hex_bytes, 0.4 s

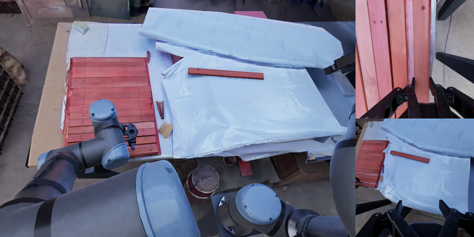R 543 431 492, -29 92 26, 92 19 33, 88. L -175 834 354, -4 100 0, 18 1 -98, 35. Camera 870, 9 83 54, 99 -11 0

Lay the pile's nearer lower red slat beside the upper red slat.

8008008008008008000008047CC7D7A707F28066C9
